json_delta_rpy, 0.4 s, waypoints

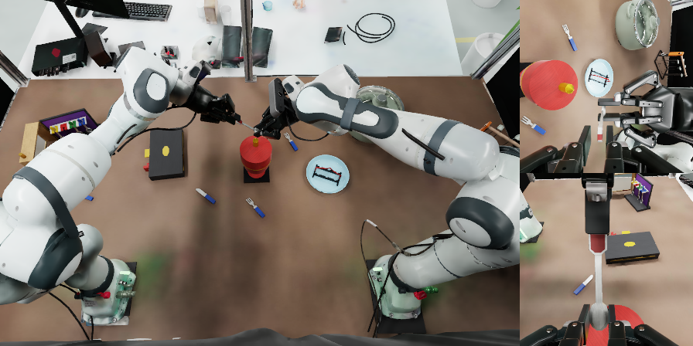R 417 -30 360, 0 70 -71, 100 0 -1, 22. L 419 46 425, -2 -72 -70, 1 -70 72, 20. Camera -150 -28 1208, 44 -1 -90, -1 -100 0

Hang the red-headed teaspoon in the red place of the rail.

{"right": {"position": {"x": 0.0, "y": 0.0, "z": -0.1}, "rotation": {"roll": 0.1, "pitch": 0.0, "yaw": 0.0}, "grip": 0.00}, "left": {"position": {"x": -0.2, "y": -9.1, "z": -7.9}, "rotation": {"roll": 0.3, "pitch": -0.1, "yaw": -0.2}, "grip": 0.22}}
